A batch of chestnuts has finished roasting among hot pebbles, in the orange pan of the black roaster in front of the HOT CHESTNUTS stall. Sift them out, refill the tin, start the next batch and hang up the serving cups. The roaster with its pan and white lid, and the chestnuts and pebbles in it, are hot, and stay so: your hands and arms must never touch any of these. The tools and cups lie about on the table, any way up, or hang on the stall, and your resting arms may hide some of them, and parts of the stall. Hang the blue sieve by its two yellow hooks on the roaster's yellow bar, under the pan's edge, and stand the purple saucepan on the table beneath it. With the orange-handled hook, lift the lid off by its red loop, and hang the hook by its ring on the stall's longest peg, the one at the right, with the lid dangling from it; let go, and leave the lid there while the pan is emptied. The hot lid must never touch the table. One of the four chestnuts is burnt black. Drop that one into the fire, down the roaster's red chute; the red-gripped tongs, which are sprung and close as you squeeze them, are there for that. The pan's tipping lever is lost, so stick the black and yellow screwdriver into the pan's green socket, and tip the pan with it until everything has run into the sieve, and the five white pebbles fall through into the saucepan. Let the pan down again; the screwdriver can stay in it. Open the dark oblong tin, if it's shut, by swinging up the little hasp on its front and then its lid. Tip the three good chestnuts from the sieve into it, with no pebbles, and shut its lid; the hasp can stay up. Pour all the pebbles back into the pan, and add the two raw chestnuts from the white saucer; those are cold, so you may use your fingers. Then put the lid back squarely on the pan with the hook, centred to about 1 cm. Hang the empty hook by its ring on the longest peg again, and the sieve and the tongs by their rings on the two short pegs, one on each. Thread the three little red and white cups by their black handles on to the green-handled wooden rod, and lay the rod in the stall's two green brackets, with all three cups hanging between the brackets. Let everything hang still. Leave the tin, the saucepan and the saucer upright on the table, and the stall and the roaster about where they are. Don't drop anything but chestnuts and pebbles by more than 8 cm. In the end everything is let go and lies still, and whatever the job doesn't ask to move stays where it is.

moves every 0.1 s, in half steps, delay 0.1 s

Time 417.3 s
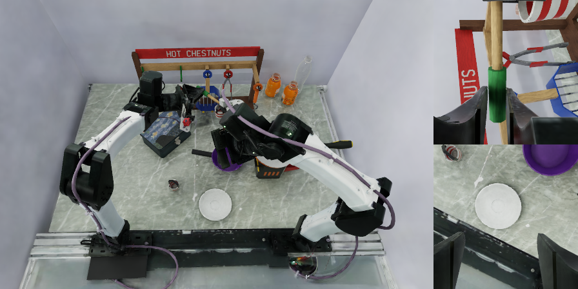C558 R510661341467583545591515539064 L495666404592521532486596476015

R469588487494544500500 L506500508
R479570490496536499500 L506500508
R479568490500536500500 L506500508
R479570487502536501500 L505502507
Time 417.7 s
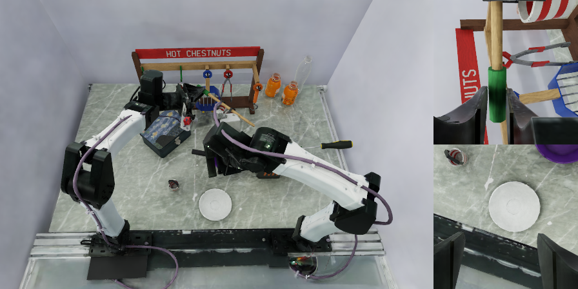C558 R504670337472584545595518526064 L495665404592521532486596476015

R476582476502536501500 L500506506
R483572483500532500500 L499506504
R486574485500530497500 L497504503
R489574485500528497500
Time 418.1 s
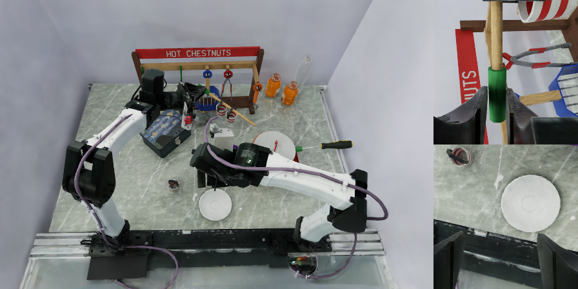C558 R498680333475584547597521514064 L496666405592522532486596476015

R487586478498526496500
R495578482498522493500
R491576489495524493500
R487574497494526495500
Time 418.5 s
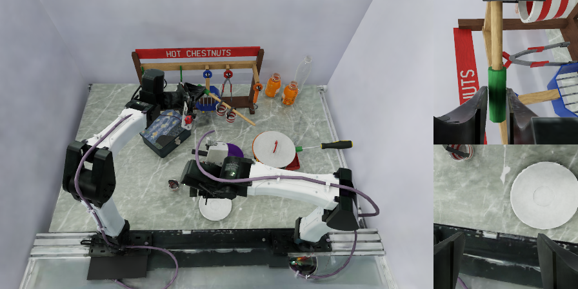C558 R493690329478586546597523505064 L495666405592522532486596475015

R478582510491530495500
R474592517488534492500
R487572518489528491500
R479554530494528492500
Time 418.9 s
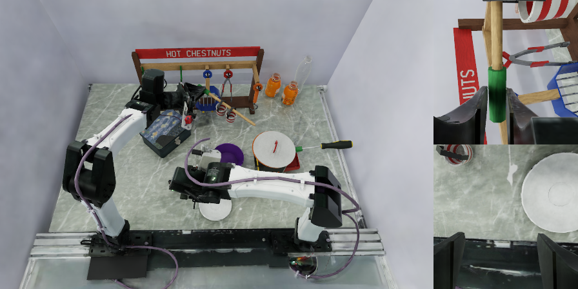C558 R487701329484588545597522492064 L495666405592522532486596475015

R469534545498530496500
R461532557498534496500
R464544559502534491500
R474548554503530487500
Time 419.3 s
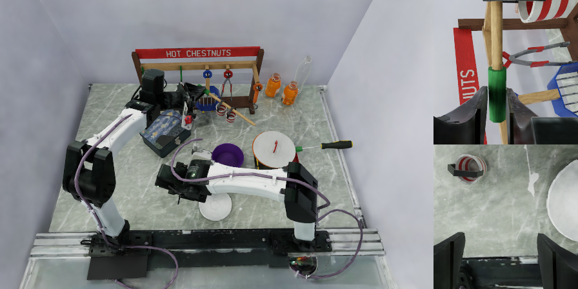C558 R477707335487589544595525478064 L495666405592522532486596475015

R482540548506526487500
R493528544509524487500
R514516536507518485500
R521514531509516484500
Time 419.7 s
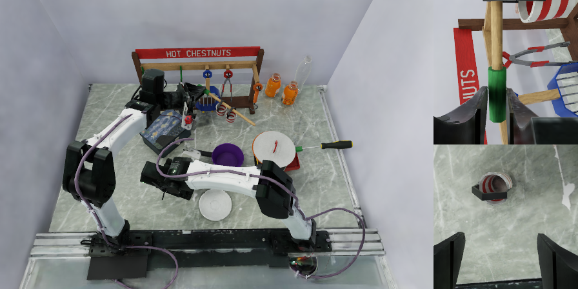C558 R467713341491588546591526469064 L495666405592522532486596475015

R523514528507512482500
R519516527507510482500
R521520524507510482500
R526518522506508481500
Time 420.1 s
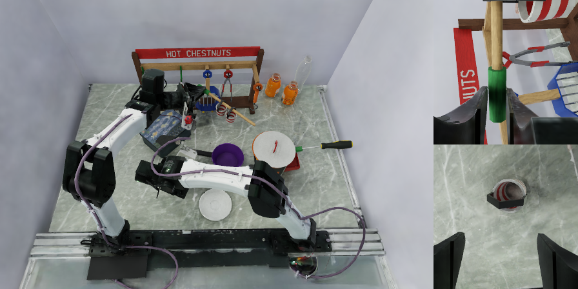C558 R464714343492587548590528465064 L495666405592522532486596475015

R527516521506508484500
R526514522506508484500
R527514521506508484500
R527512521506506484500
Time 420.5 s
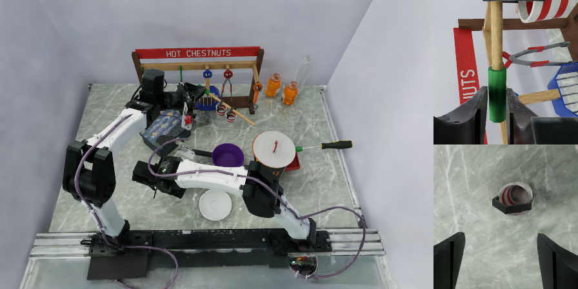C558 R462715344493587549589528464064 L495666405592522532486596475015

R532512518504506483500
R538510514504504483500
R539508516504504483500
R541508514504504483500
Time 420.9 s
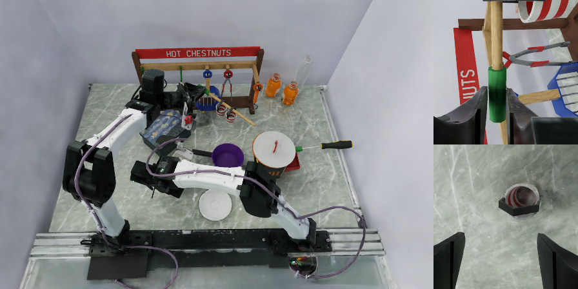C558 R461716345493587549588529463064 L495666405592522532486596475015

R541508514504504483500
R536508513503504484500
R530508508502502486500
R521508503501502490500
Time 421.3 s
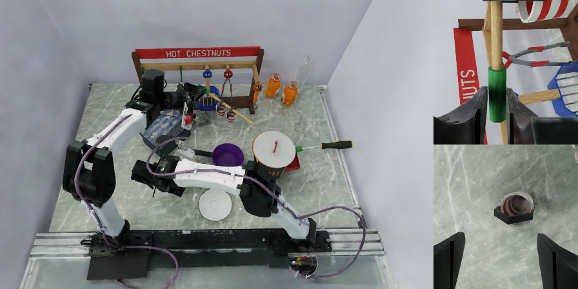C558 R463716347496586551589526462064 L495666405592522532486596475015

R511508499500500494500
R503506497
R500506497
R500506497
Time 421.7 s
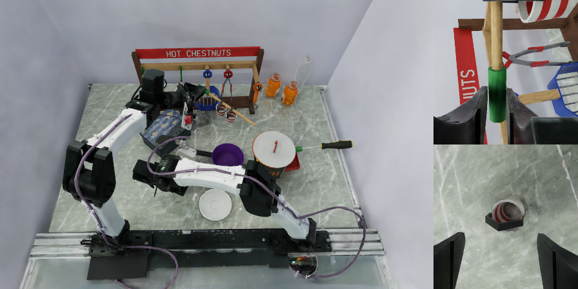C558 R465716347499586552589524462064 L495666405592522532486596475015

R500504497
R500504497
hold
hold
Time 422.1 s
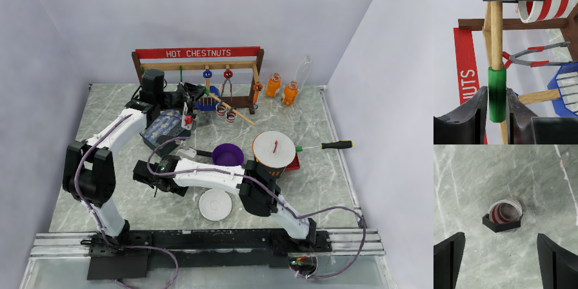C558 R466717347500586552590523462064 L495666405592522532486596475015

R496498499
R497498497
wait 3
R507506498497502492500
R517516499493504483500
R505524507492506482500
R494528513492506485500
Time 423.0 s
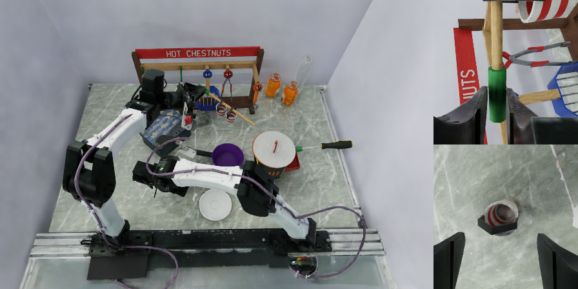C558 R466719347504586551590519461064 L495666405592522532486596475015

R490522515494506492500
R493518515495506496500
R499512510496506499500
R496508507
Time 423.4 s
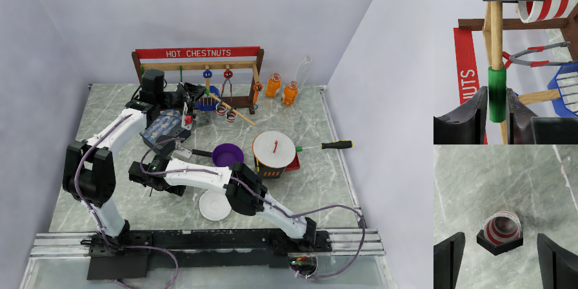C558 R465725349510587549591513460064 L495666405592522532486596475015

R499512507
R500514506497504500500
R499514504
R499514502
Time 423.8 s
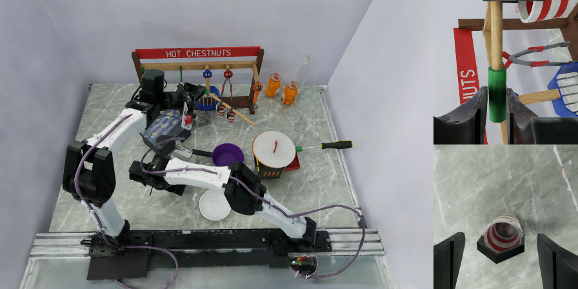C558 R465726350511587549590512459064 L495666405592522532486596475015

R499508502
hold
R497500503497502503462
R499500502497502503462
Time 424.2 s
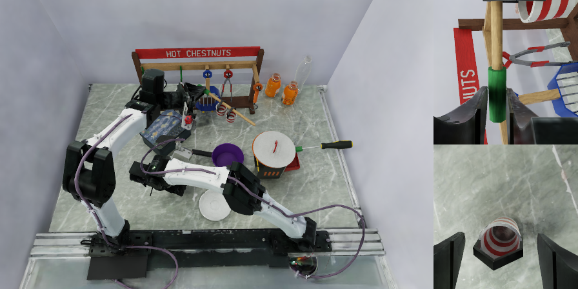C558 R465727350512587548590511458059 L495666405592522532486596475015

R492482503501502508473
R483462507504502514487
R489440504507502519487
R497416500509500524487
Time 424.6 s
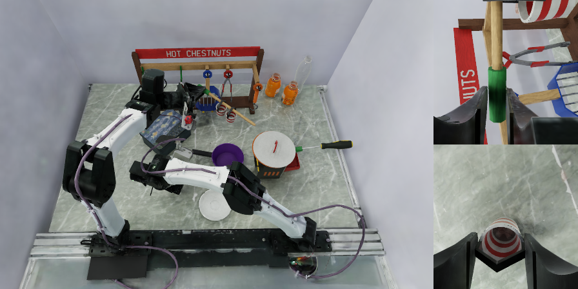C558 R465727351512587548590511458040 L495666405592522532486596475015

R498418499507500522490
R494422500507500519490
R487440502507500517490
R493464502505500510490
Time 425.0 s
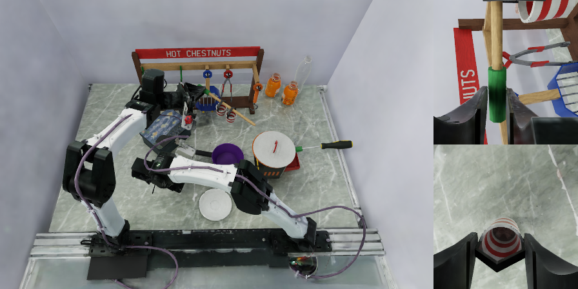C558 R466721350507587549589517458040 L495666405592522532486596475015

R494470500503500508490
R494470500503498508490
R494472500503498508490
R497474500502498507490
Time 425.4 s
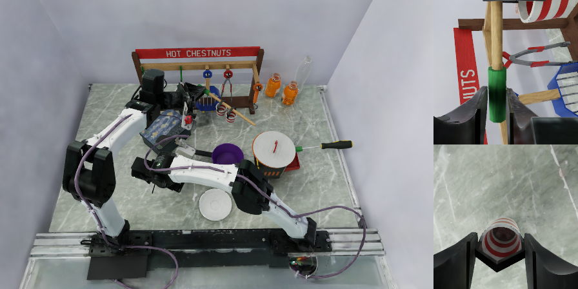C558 R466720351506587550589519457040 L495666405592522532486596475015

R497480500
R500492500
R501504498
R501508498
